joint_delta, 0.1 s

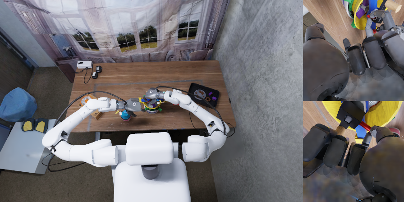R joints -29 -53 -42 -121 -34 13 38, 452 4 184, 7 10 -99, -72 -69 -12, 2, tips -42 -161 225, -44 -169 227, -17 -148 130, 6 -146 128, 25 -145 122. L joints 25 81 40 -131 35 -41 -9, 345 73 234, 28 -8 -96, 38 -90 18, 50, tips -84 136 220, -84 197 220, -37 148 124, -17 150 123, 3 155 118. Camera -130 -5 1335, 46 -2 -89, -5 -100 -1

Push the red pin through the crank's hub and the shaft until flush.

R501498501505501505497498i500500500m500500500r500500500 L500500500500500500500503t500500500i500499500m500500500r500500500
